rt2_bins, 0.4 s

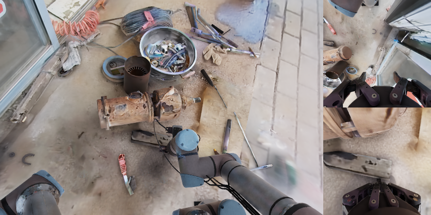R 287 -216 19, 14 -1 -99, -3 -100 0, 0. L 371 436 414, 47 0 -88, 3 100 1, 88. Camera 3 4 999, 46 -17 -87, -4 -98 17

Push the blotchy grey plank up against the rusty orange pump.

0 146 122 128 128 128 140 255 128 128 128 128 128 128 0
